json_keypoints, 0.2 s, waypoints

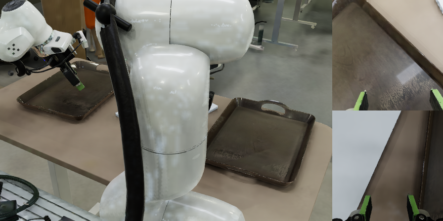R 506 -198 81, 25 3 -97, 16 -99 1, 51. L 472 230 92, 45 -19 -87, -54 -83 -10, 83. Camera -410 -641 704, 74 43 -52, 51 -86 0
{"right": {"points": [476.6, -201.3, 197.5, 500.5, -162.6, 80.8, 512.2, -232.9, 81.7]}, "left": {"points": [418.0, 252.6, 196.8, 444.4, 187.5, 86.8, 500.1, 273.1, 97.5]}}

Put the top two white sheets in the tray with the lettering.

{"right": {"points": [497.9, -190.5, 199.7, 517.3, -160.1, 81.4, 519.3, -219.7, 81.5]}}
